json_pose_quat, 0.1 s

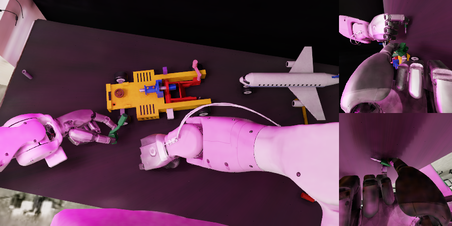R 298 52 14, -2 -1 -100, 3 -100 1, 11, tips -43 -87 195, -42 -105 194, -26 -78 97, -6 -81 91, 13 -87 80. L 347 179 92, -24 -87 -43, 68 17 -71, 18, tips -47 85 190, -48 112 192, -28 80 95, -8 83 91, 11 89 80. Camera 220 2 802, 30 5 -95, 16 -99 0
{"right": {"position": [0.298, 0.052, 0.014], "rotation": [0.004, 1.000, 0.013, -0.009], "gripper": 0.011, "thumb": [-0.043, -0.087, 0.195], "index": [-0.042, -0.105, 0.194], "middle": [-0.026, -0.078, 0.097], "ring": [-0.006, -0.081, 0.091], "little": [0.013, -0.087, 0.080]}, "left": {"position": [0.347, 0.179, 0.092], "rotation": [0.106, 0.379, 0.756, -0.523], "gripper": 0.018, "thumb": [-0.047, 0.085, 0.190], "index": [-0.048, 0.112, 0.192], "middle": [-0.028, 0.080, 0.095], "ring": [-0.008, 0.083, 0.091], "little": [0.011, 0.089, 0.080]}}

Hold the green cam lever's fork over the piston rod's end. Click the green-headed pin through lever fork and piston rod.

{"right": {"rotation": [0.004, 1.000, 0.012, -0.010], "gripper": 0.000, "thumb": [-0.043, -0.086, 0.195]}, "left": {"position": [0.346, 0.176, 0.091], "rotation": [0.104, 0.374, 0.756, -0.528], "gripper": 0.000, "thumb": [-0.047, 0.085, 0.191], "index": [-0.048, 0.113, 0.192], "ring": [-0.009, 0.083, 0.091]}}
